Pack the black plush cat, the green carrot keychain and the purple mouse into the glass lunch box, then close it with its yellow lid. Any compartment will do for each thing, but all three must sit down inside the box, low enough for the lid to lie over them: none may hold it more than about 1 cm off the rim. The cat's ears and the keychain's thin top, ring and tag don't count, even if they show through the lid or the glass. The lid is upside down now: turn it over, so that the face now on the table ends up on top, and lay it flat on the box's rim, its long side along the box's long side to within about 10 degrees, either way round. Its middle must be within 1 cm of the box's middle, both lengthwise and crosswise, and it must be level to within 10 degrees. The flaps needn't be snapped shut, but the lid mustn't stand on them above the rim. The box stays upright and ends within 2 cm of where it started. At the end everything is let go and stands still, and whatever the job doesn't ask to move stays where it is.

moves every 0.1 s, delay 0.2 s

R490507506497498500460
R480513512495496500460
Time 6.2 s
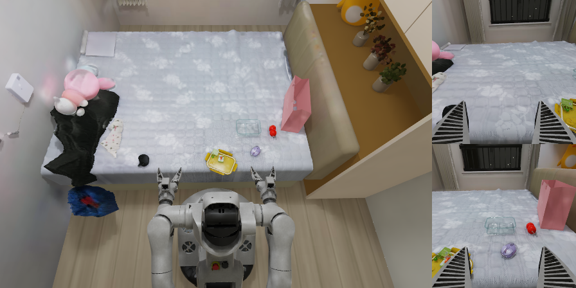C563 R572816377499539592600498502119e553761216 L435817371495540591600506502119e443758211

R474513517495495499460
R473513518494495499483
R474512518494495499492
R474512519495495499500
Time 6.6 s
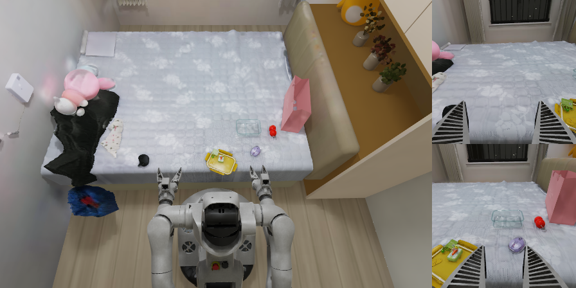C563 R563822380494546589600498507061e556770220 L435817371495540591600506502119e443758211

R473513520495495499500
R475513519495495499500
R476513519495497499500
R475513520495499499500
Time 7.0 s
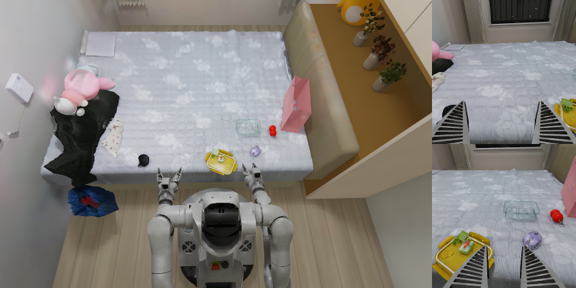C563 R551829386488554583599499514057e559784231 L435817371495540591600506502119e443758211

R476513520495500500500
R477513520495502500500
R476513520495504500500
R476513519495504500500
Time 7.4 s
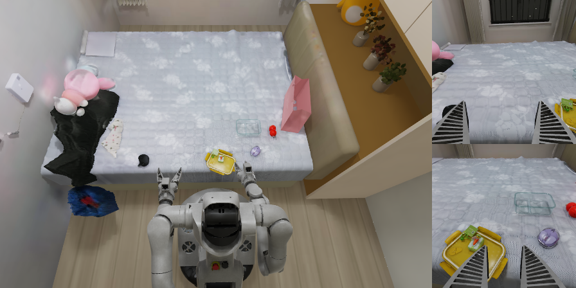C563 R540836392487562578599500516057e555796245 L435817371495540591600506502119e443758211

R476513519495506500500
R475514520495508500500
R474513519495508500500
R475513518496508500500
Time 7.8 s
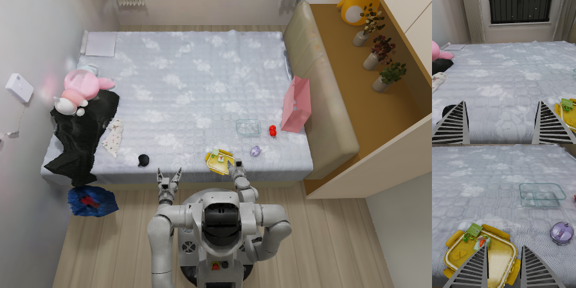C563 R531843397492567574599500511057e545800257 L435817371495540591600506502119e443758211

R476512516496507500500
R479510514497506501500
R483506512498505501500
R489503508498504500500
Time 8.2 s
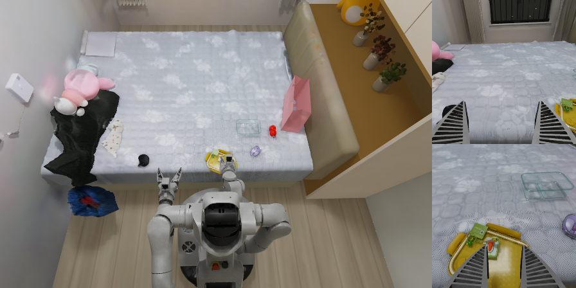C563 R521850404501573568600499499057e528796266 L435817371495540591600506502119e443758211

R491502507499503500500e496501513
R492502508499503500500e500503512
R496503508
R495502506499502500500
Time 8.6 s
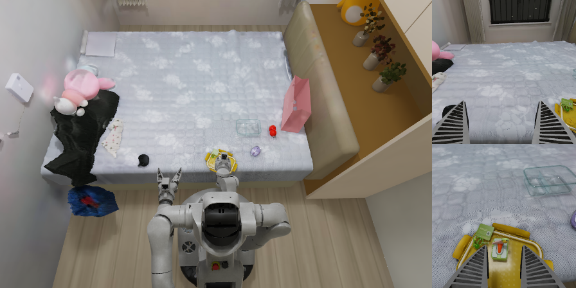C563 R515853406504575566600500494057e522794270 L435817371495540591600506502119e443758211

R496502504
R496501505e503504507
R498501504500502500500e505506508
R500501505
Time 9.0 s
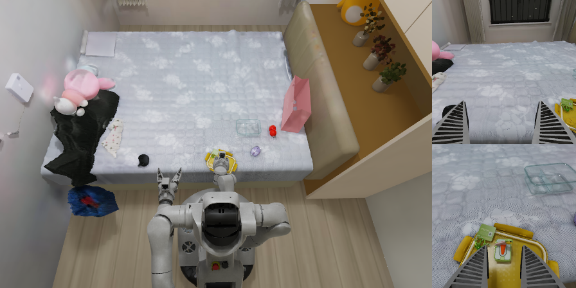C563 R513854408506576565600500492057e521793273 L435817371495540591600506502119e443758211

R499502505500502500500
R499501503
R499499502
Re503503504
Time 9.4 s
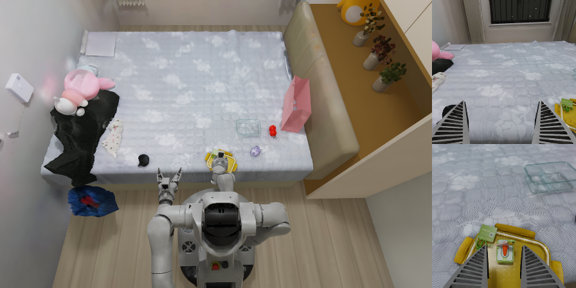C563 R512855409507576564599499490057e522794275 L435817371495540591600506502119e443758211

Re504503504
R503499502
R502499502
R502499501
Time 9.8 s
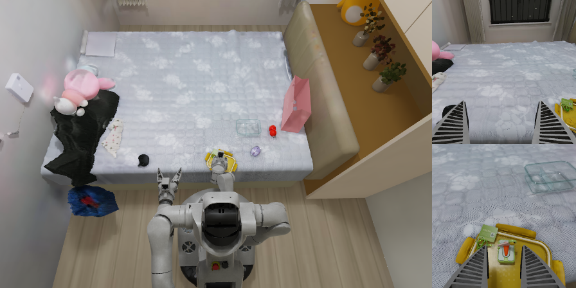C563 R511855409507576564599500489057e522795276 L435817371495540591600506502119e443758211

R501500501
hold
R502508504
R503516506
R503522508
R502524510
R502522509e514511510
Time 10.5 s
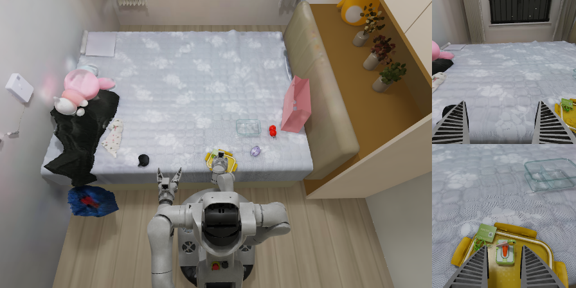C563 R512859410507576564599499489057e524796277 L435817371495540591600506502119e443758211

R502518508e515511509
R507511506
R503505504
R501502503500500500495
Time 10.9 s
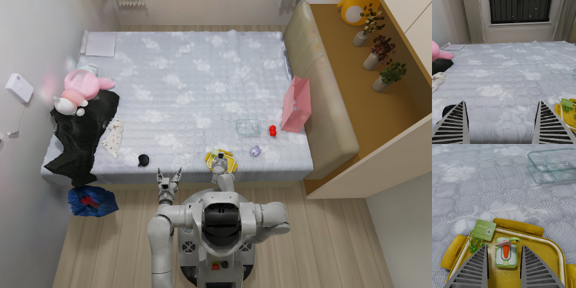C563 R512868413507576564599500489057e528799279 L435817371495540591600506502119e443758211

R501500502500500500495
R501499501500500500492
R501500501500500500492
R500500501500500500492
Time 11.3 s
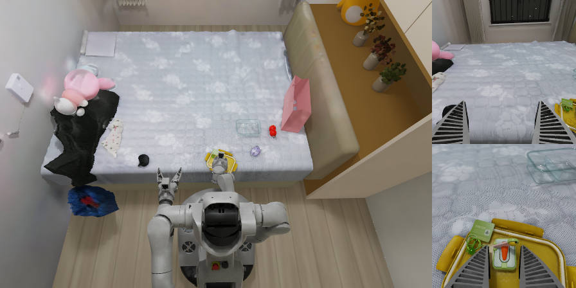C563 R513868413508576564599499489050e528800280 L435817371495540591600506502119e443758211

R501500501500500500492
R501500501500500500492
R501499501500500500492
R501500501500500500492
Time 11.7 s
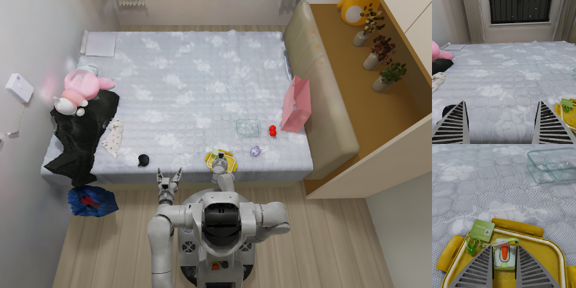C563 R513869413507576564599499489038e528800280 L435817371495540591600506502119e443758211

R501500501500500500495
R501499501500500500506
R501490501
R501480501
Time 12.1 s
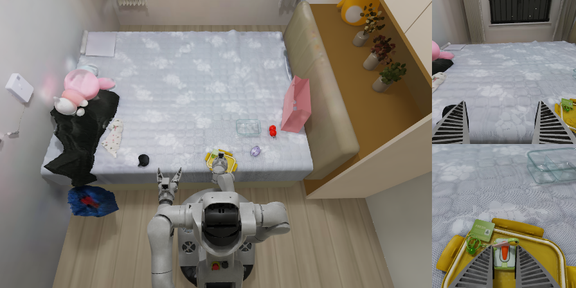C563 R513869413507576564599499490037e528800280 L435817371495540591600506502119e443758211

R499467502
R498460502
R497463502
R498470502
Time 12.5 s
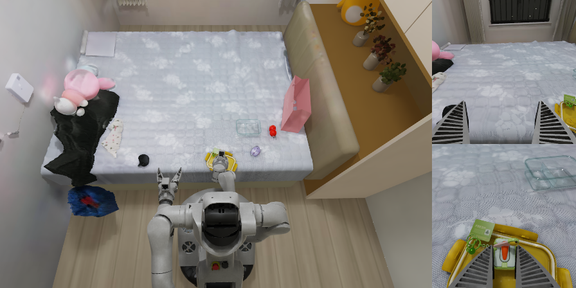C563 R514860413508577564599498489037e526798281 L435817371495540591600506502119e443758211

R498483502
R499493502
R500497501
R500498501
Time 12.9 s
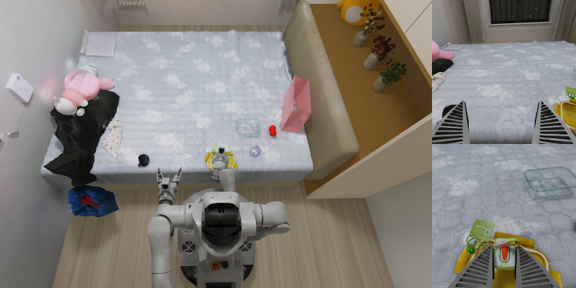C563 R513851413507577564599499490037e522796282 L435817371495540591600506502119e443758211

R500498501
R500498501
R500498501
R500498501
R501498501
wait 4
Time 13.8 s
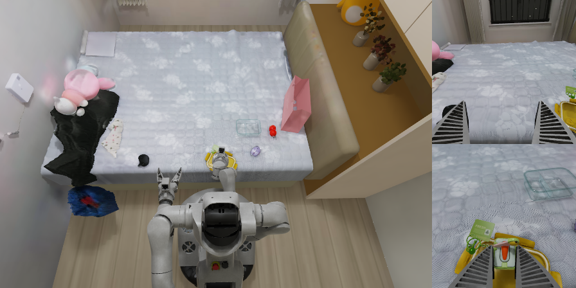C563 R513850414507577564599499490037e523796283 L435817371495540591600506502119e443758211

R510500511500497500500
R520500522500494500500
R517499520501495500500
R516498521501494500500
R521501525500492500500
R535500531500493497500e560521544
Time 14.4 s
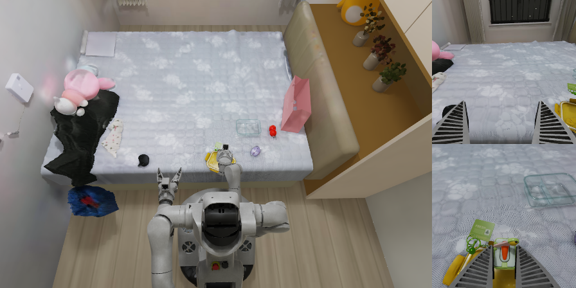C563 R517850420502577564600500496037e528800291 L435817371495540591600506502119e443758211

R527499522501495497500
R527498522501496497500
R522500524500493500500
R530500530500493499500
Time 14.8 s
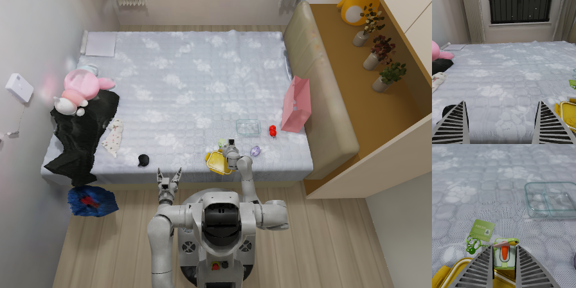C563 R525851429497577564600500506037e546806304 L435817371495540591600506502119e443758211

R523500520501496499500
R520499519501495499500
R521500523500493500500
R528499529500493500500
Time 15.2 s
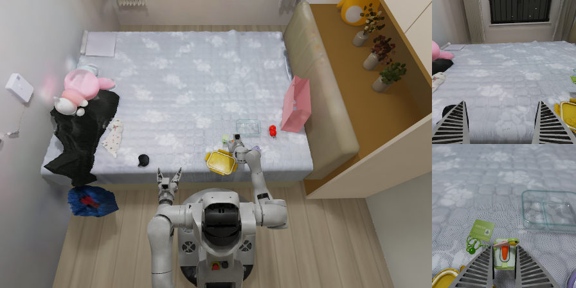C563 R533851438491576564599499515037e560806314 L435817371495540591600506502119e443758211

R520499520500496500500e541489518
R521499520500495499500e544485517
R527499525501494499500
R534497531501494499500
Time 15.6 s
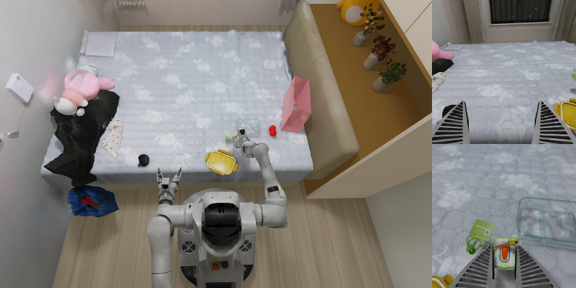C563 R539852446484577562597500524037e576802323 L435817371495540591600506502119e443758211

R524497521501496499500e533480515
R526495522501496499500e531478515
R526497526500494500500
R534495532501494499500
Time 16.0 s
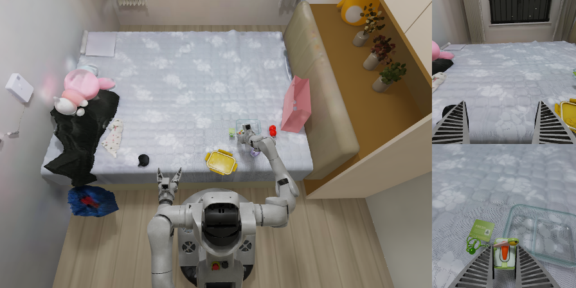C563 R546852454479577560594500533037e590795330 L435817371495540591600506502119e443758211

R523494523502497499500
R524493523502497500500
R522498524500493501500
R532494532501493500500
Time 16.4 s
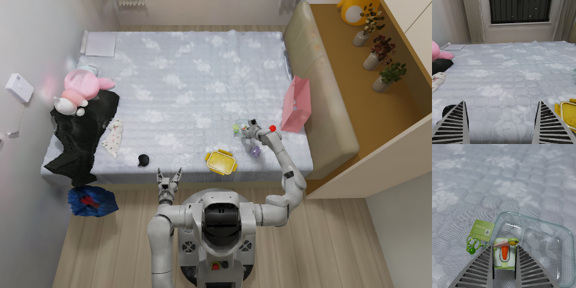C563 R554852463474577559591499541037e597786336 L435817371495540591600506502119e443758211

R522491525502497500500
R520493524502497500500
R521503524500493500500
R523499528501494500500
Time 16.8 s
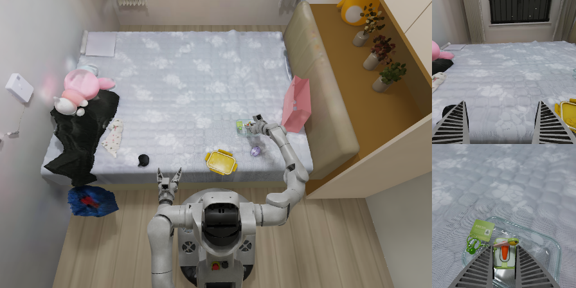C563 R562853472469577556587499549037e598779343 L435817371495540591600506502119e443758211

R514502523502497501500
R506514515501498501500
R501520507
R498517504
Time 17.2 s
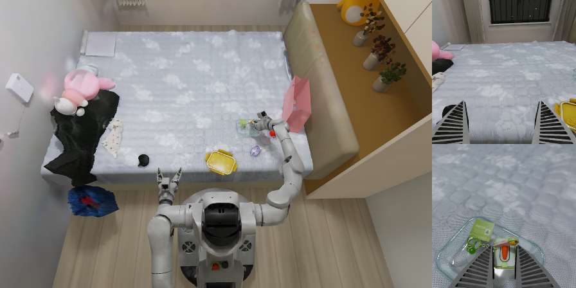C563 R570857480466577554584499555037e592774351 L435817371495540591600506502119e443758211

R498519501
R498520500
R496512501
R495504502
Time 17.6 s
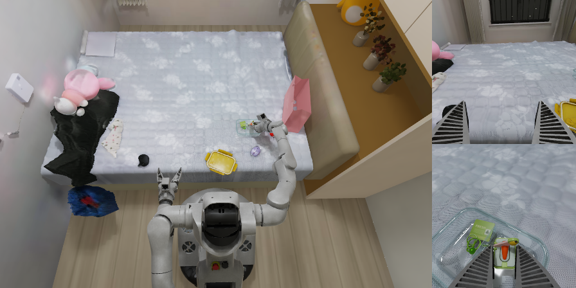C563 R571866481465577554583499555037e583774355 L435817371495540591600506502119e443758211

R498501501501499501514
R499500500500499500507
hold
hold
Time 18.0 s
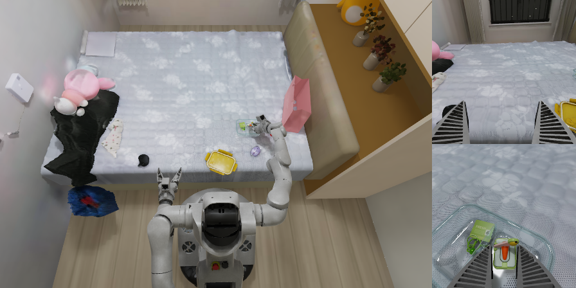C563 R570868481465576554583499556044e576772358 L435817371495540591600506502119e443758211

hold
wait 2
R501490499
R502487498
R507479495e542511477
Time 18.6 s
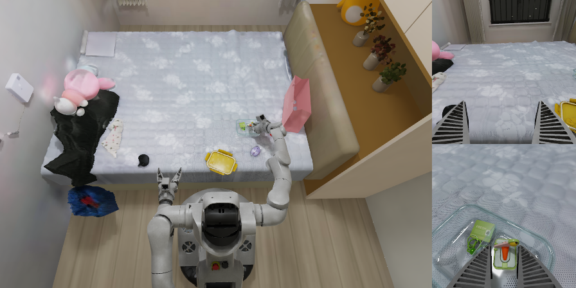C563 R569867481464577553583499556044e577772357 L435817371495540591600506502119e443758211

R508475490
R509471490
R507483493
R505495497
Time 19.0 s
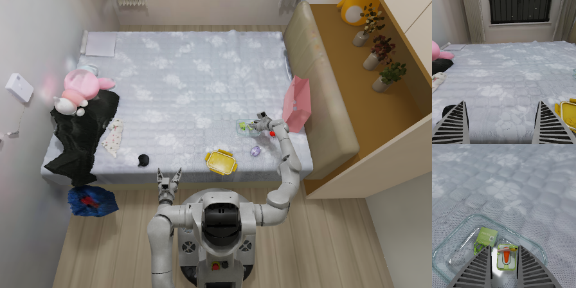C563 R570857480464577553582499557044e590774352 L435817371495540591600506502119e443758211

R502501499
hold
hold
hold
